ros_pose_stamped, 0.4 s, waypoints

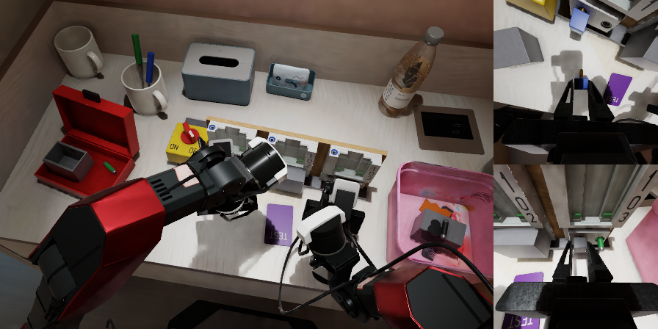R 390 -111 46, 93 -3 -36, -4 -100 -1, 22. L 324 87 53, 34 9 -94, 31 -95 2, 22. Camera 46 -7 692, 49 10 -86, 21 -98 0
right_pose: {position: {x: 0.3904, y: -0.1115, z: 0.0463}, orientation: {x: 0.825, y: -0.019, z: 0.565, w: 0.005}}
right_gripper: {position: 0.0215}
left_pose: {position: {x: 0.3236, y: 0.0866, z: 0.0531}, orientation: {x: -0.972, y: -0.154, z: -0.176, w: 0.020}}
left_gripper: {position: 0.0215}

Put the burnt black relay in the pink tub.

right_pose: {position: {x: 0.3767, y: -0.1110, z: 0.0457}, orientation: {x: 0.825, y: -0.019, z: 0.565, w: 0.005}}
right_gripper: {position: 0.0000}
left_pose: {position: {x: 0.3208, y: 0.0667, z: 0.0166}, orientation: {x: -0.978, y: -0.114, z: -0.171, w: 0.019}}
left_gripper: {position: 0.0000}
